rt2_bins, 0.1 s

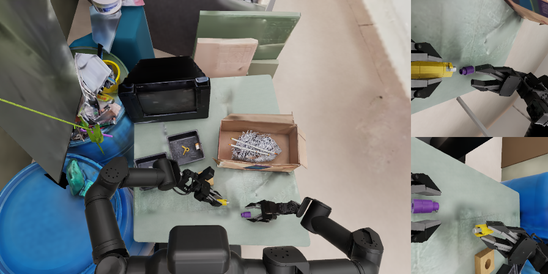R 227 -229 55, -6 80 -60, 100 8 1, 41. L 276 -88 66, -38 -79 -48, -86 11 50, 26. Camera 76 -7 1314, 38 -1 -92, 2 -100 2

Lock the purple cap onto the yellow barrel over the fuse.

0 128 128 128 128 128 127 154 128 128 128 128 128 128 255
